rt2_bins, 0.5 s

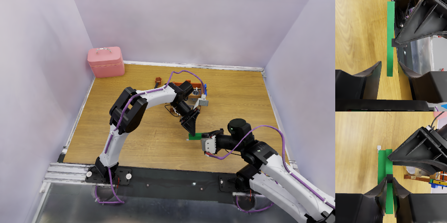R 174 -123 122, 33 78 -53, 74 14 66, 12. L 203 -80 103, -57 -72 -40, -67 12 73, 34. Camera -171 36 843, 54 2 -84, 6 -100 2

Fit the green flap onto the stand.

0 128 128 128 128 128 128 255 123 121 124 128 128 129 159
